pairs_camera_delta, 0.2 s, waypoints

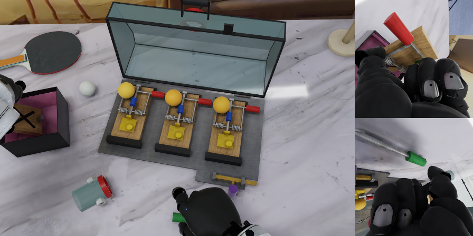R 13 188 633, -51 40 76, 0 89 -47, 31, tips -58 -110 191, -47 -151 202, -50 -116 104, -25 -109 113, -14 -107 107. L -385 -17 686, -37 51 77, -25 -86 45, 61, tips -37 99 214, -22 169 218, -23 116 122, -2 109 119, 11 106 111. Camera 698, -4 -48 -88

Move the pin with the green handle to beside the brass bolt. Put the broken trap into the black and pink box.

R: position x=+1 y=-6 z=-7 rotation rx=+0.6 ry=-0.1 rz=+0.4 grip=+5 thumb thumb_x=+1 thumb_y=-1 thumb_z=+0 index index_x=+0 index_y=+0 index_z=+0 middle middle_x=+0 middle_y=+0 middle_z=+0 ring ring_x=+0 ring_y=+0 ring_z=+0 | L: position x=+0 y=+7 z=+9 rotation rx=-0.3 ry=+0.6 rz=-0.1 grip=-44 thumb thumb_x=-1 thumb_y=+0 thumb_z=+0 index index_x=+0 index_y=+0 index_z=+0 little little_x=+0 little_y=+0 little_z=+0
